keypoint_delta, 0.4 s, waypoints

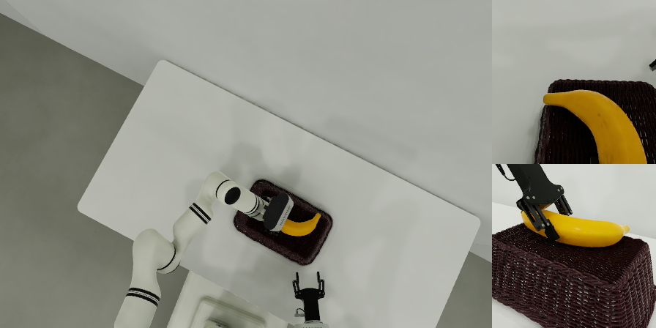R 197 1214 -214, -1 51 86, 100 -5 3, 58. L 117 1171 -47, 53 80 -28, -48 0 -88, 41. Camera 1292, 0 99 12, 100 0 0

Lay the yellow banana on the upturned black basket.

R500500500496500500505500500 L501501499519499536480499464
